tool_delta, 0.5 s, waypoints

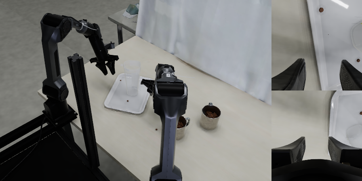R 97 875 905, -6 92 38, -92 -20 34, 41. L -130 876 1071, 32 92 -23, 83 -39 -39, 40. Camera 967, 0 68 73, 100 0 0

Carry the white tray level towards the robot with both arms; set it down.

R503541570492517494499 L497496557499485484499
